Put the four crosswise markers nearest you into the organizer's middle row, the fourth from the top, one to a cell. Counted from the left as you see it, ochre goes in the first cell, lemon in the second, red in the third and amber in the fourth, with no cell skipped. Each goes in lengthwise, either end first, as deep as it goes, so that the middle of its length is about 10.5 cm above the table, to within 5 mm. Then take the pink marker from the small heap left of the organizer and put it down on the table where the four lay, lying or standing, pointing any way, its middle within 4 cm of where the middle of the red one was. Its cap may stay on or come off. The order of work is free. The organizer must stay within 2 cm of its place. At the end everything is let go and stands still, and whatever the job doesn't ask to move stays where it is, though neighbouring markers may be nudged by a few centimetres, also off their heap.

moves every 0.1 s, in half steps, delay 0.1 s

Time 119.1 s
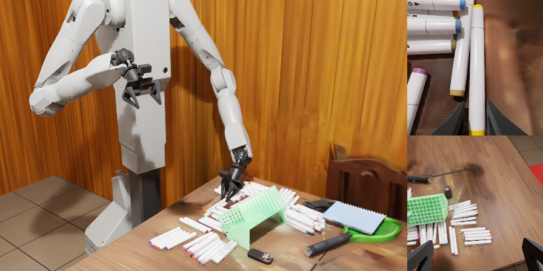C520 R451600605550562440422502437089e335617672 L521727661460573445419500559022e516615768 E508566

hold
hold
hold
L500498500500500500478
L500498500500500500478
L500498500500500500487
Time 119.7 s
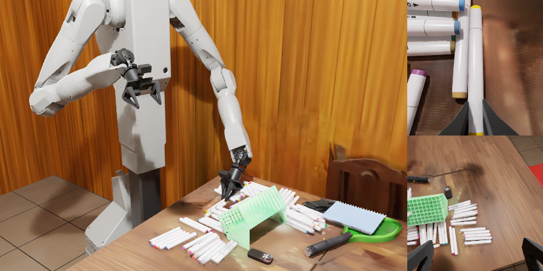C520 R451600605550562440422502437089e335617672 L521727661460573445419500559013e516615768 E508566

L500498500500500500488
L500498500500500500488
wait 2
L496464504
L491428508500498500490
L496424520500484508490
L517444536504470516490
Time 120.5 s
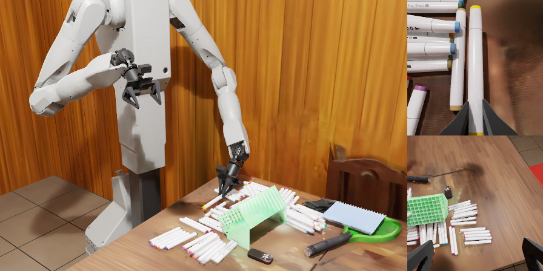C520 R451600605550562440422502437089e335617672 L518719659459572444419499558013e517614773 E508566

L517474544506466519490
L504484540505468520490
L499484528503468521490
L494478520503468524490
L499476517505468523490
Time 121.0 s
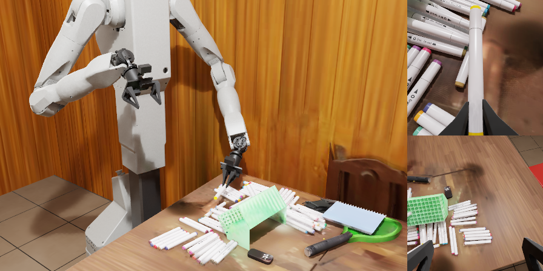C520 R451600605550562440422502437089e335617672 L521712666465568435407483532013e516612787 E508566

L501476516503468521490
L501474516503468521490
L497476514505468523490
L494474511505468526490
L495470507505470526490
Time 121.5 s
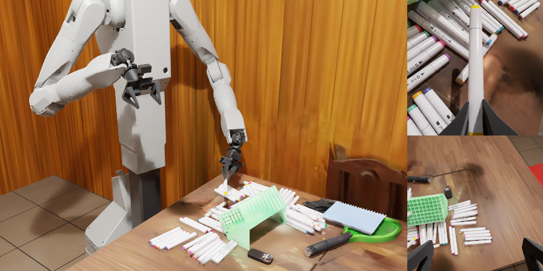C520 R451600605550562440422502437089e335617672 L523706668473564428407464502013e510612794 E508566

L493466501503470524490
L489464497502470526490
L489464494503470527490
L489466494505472528490
L493462490503472527490
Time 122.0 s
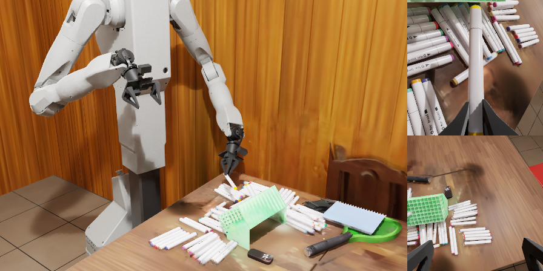C520 R451600605550562440422502437089e335617672 L524699668481562424420445476013e502614800 E508566

L495460488502472528490
L493458487502472528490
L492458486503474530490
L495458483502474531490
L499456482502474531490
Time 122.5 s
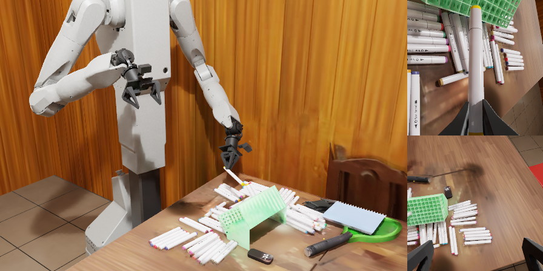C520 R451600605550562440422502437089e335617672 L526691666486561422445430455013e492617800 E508566

L502456482502474531490
L499456479502476531490
L501456480500478533490
L502454479499478534490e484506482
L506456480499480534490e498502486
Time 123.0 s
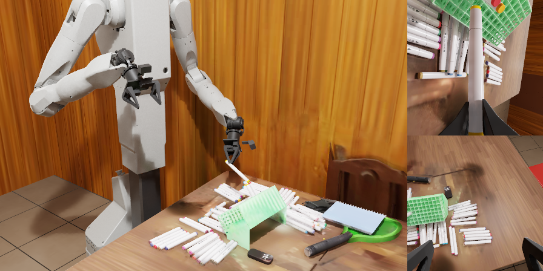C520 R451600605550562440422502437089e335617672 L527682662487560421478420443013e482621795 E508566

L516460485500482533490
L525458483500480533490
L519454477499480534490e504502480
L512456475497482532490e508502482
L519460482499482531490
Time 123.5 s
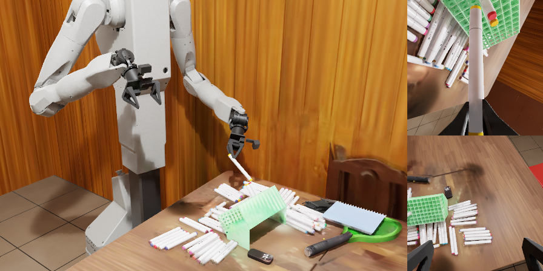C520 R451600605550562440422502437089e335617672 L529674658482556419514420441013e480623790 E508566

L532464487502478531490
L529462481499478534490
L525468474499478534490
L528472471502478534490e474514437
L528494466503486521490e479514430
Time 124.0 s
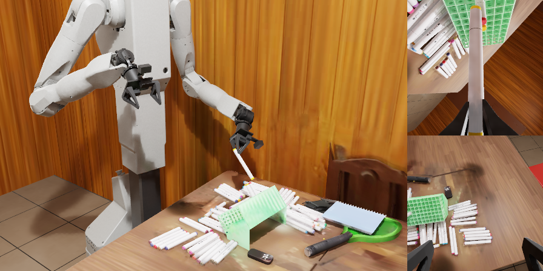C520 R451600605550562440422502437089e335617672 L535668655480553418546431444013e479625784 E508566

L519504455498492510490
L506512459497498506490
L511510474498498504490
L510506485e490502466
L509504489501500499490e486502467
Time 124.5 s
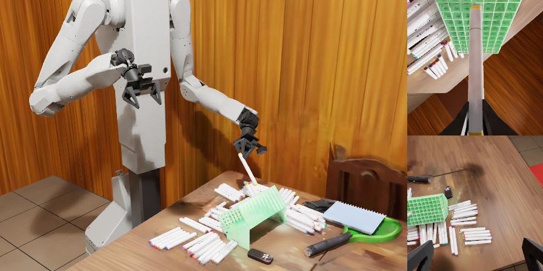C520 R451600605550562440422502437089e335617672 L539671648480552417555436446013e477627772 E508566

L502502485
L503502486499502499490
L506504492499504496490
L509504492
L507502493e499498482
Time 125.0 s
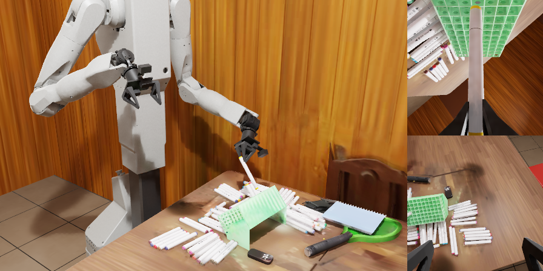C520 R451600605550562440422502437089e335617672 L540673645480553418554436446013e476628767 E508566

L509500495500502497490e496498481
L503498494
L503494497
L503494500
L503494500
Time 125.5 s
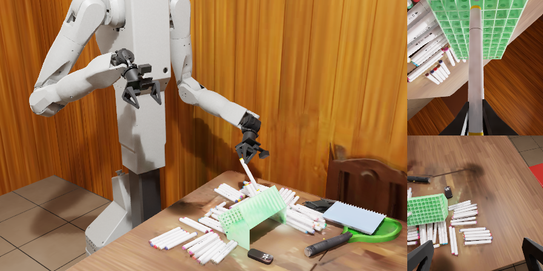C520 R451600605550562440422502437089e335617672 L541674644480554418552435445013e476628764 E508566

L503494500
L503494500
L501494501
L501494501
L501496501
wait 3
L500500497
L500502494
L502502493499502499490
L505500493
L506500495
L502500493501502499490
L500498494
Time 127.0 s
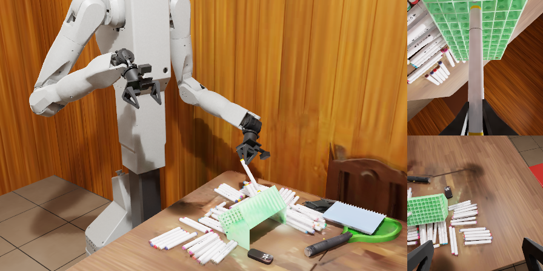C520 R451600605550562440422502437089e335617672 L541675643479553418551434445013e477628763 E508566

L500496497
L503496500
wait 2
L503500500
L504502499
L503506497500502497490
L503506494
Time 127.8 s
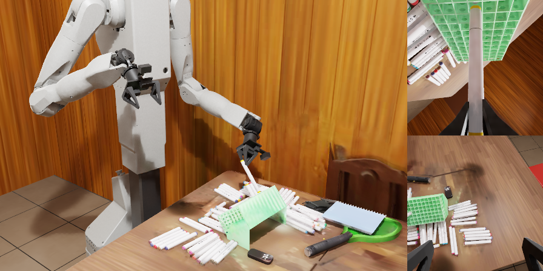C520 R451600605550562440422502437089e335617672 L542676643479554418550435444013e478628763 E508566

L504504496
L504502496501502499490
hold
hold
hold
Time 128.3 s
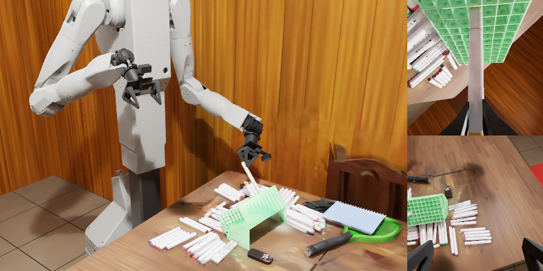C520 R451600605550562440422502437089e335617672 L542677642479555419549434443013e480628761 E508566

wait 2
L509516492
L519532482501504499490
L531542474504506499490
L532538473506506497490
L529534476503504497490
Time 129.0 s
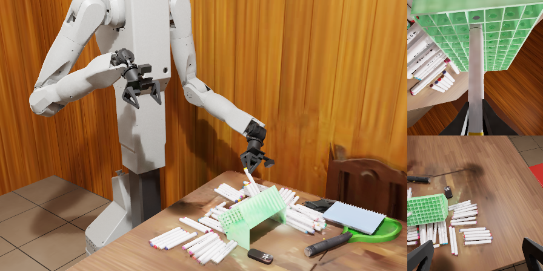C520 R451600605550562440422502437089e335617672 L546684638477556420546435440013e484627757 E508566

L518520484
L515516489501502499490
L513516491
L513514488503504497490
L512510489
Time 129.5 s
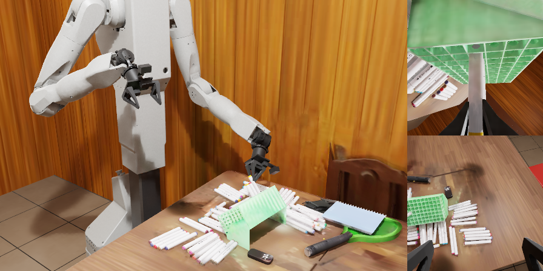C520 R451600605550562440422502437089e335617672 L550690635476557422544434439013e490625750 E508566

L510508490
L509508492
L507508493
L507508493501502499490
L506504495
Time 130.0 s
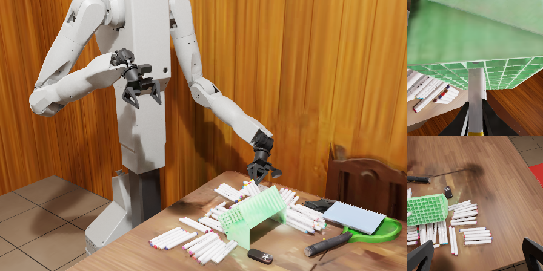C520 R451600605550562440422502437089e335617672 L552693633475558422543435438013e493624747 E508566

L504500499
L501496499
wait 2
L499498501500500500514
L497500503500500500511
L505482528497500497509
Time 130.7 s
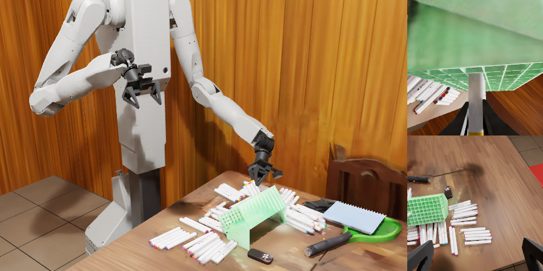C520 R451600605550562440422502437089e335617672 L552694632475558423542435437018e494624747 E508566

L514462553496500493500
L506472554488502481500
L500492541481500471500
L485508525480502467500
L473514515481504468500e506494568
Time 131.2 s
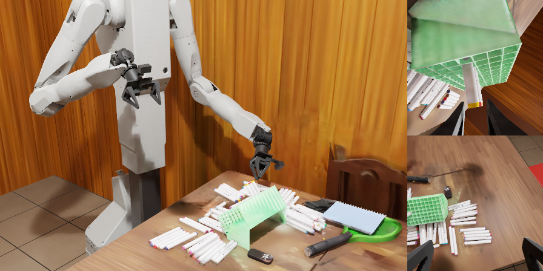C520 R451600605550562440422502438089e335617672 L555689640484553416530422445022e492625758 E508566

L476512509481504468500e518490563
L495508518481502465500
L509506522480500464500
L491510514480504467500
L480514511481506468500
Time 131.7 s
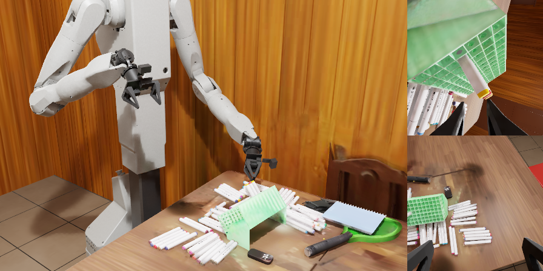C520 R451600605550562440422502438089e335617672 L550690641494538408502407462022e492625770 E508566

L480516511483504467500
L484514512483506467500
L490512512483506467500
L491512511484506465500
L490508507481508465500
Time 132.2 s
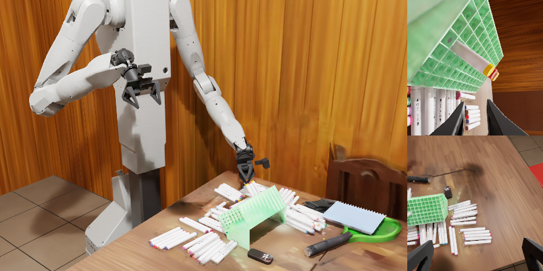C520 R451600605550562440422502438089e335617672 L544694643497522403473406479022e493624772 E508566

L487506504483510467500
L490508504486510464500
L488506505486512464500
L488506505487514466500
L488508505490514466500
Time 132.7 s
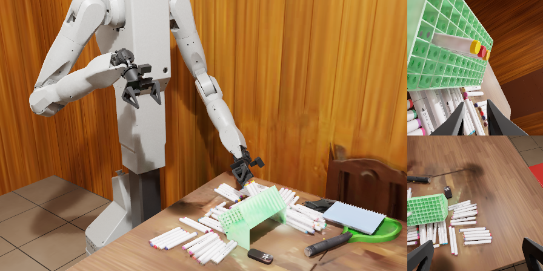C520 R451600605550562440422502438089e335617672 L539696644492509401444417497022e496624769 E508566

L488506505490514466500
L486506505491518464500
L486508505494518464500
L488508505498520466500
L488506505501520466500
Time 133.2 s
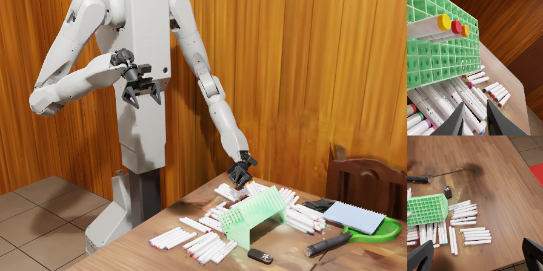C520 R451600605550562440422502438089e335617672 L533700645478507403422438513022e500623766 E508566

L488506505504522466500
L488504505507522466500
L488502505510522469500
L489498502511524471500
L490500504514524471500
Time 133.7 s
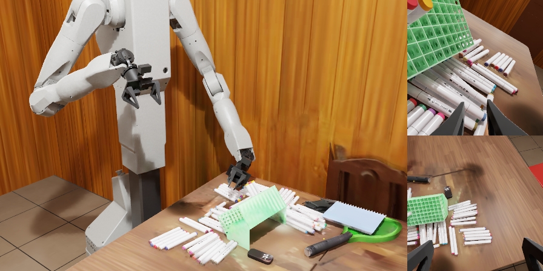C520 R451600605550562440422502438089e335617672 L528704648463522410412461526022e506620767 E508566

L491500503517522471500
L491498503517522471500
L489498502515524472500
L489500502514524471500
L492500500514524471500
